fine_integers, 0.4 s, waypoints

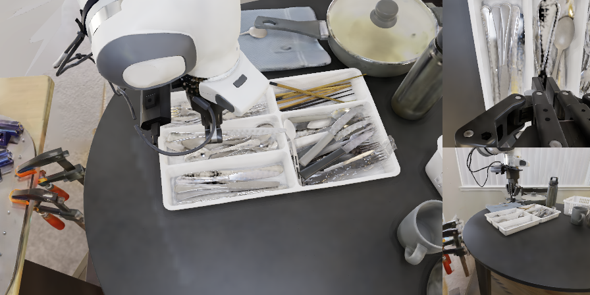R 513 94 168, 0 0 -100, -2 100 0, 10. Camera 517 -243 766, 1 45 -89, 100 -6 -2
51303,9442,16793,-351,31409,-22,1012

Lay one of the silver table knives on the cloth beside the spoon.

49177,22494,13549,-122,31322,-19,0
